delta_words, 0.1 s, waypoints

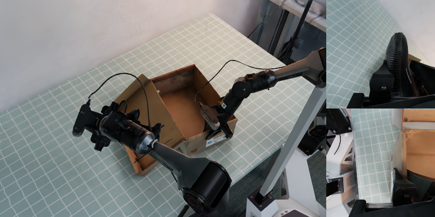R 158 940 609, -42 87 -25, -47 3 88, 13. L -183 791 544, -31 79 53, 33 -43 84, 61. Camera 1042, 0 79 61, 100 0 0

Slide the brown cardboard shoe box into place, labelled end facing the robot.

R right 23 up 3 near 17 ccw 13 tipleft 1 close 13 L left 1 tipaway 0 close 40
